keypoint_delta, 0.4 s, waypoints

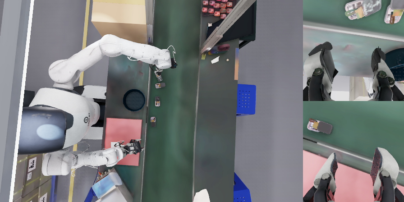R -76 1152 -255, 78 59 21, 27 0 -96, 57. L 38 1155 289, -14 99 -2, 15 0 -99, 58. Camera 1281, 0 100 5, 100 0 0

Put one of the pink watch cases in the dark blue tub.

R490500526489499509499500522 L489515507565500503496504485
